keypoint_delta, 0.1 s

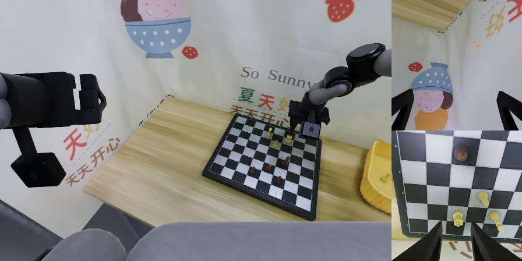R 319 435 421, 1 100 0, -93 0 36, 31. L -202 199 261, 0 62 78, -100 4 -4, 89. Base. Camera 542, 0 71 70, 100 0 0

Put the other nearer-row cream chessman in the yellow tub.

R488506505504500498496501502 B500500500
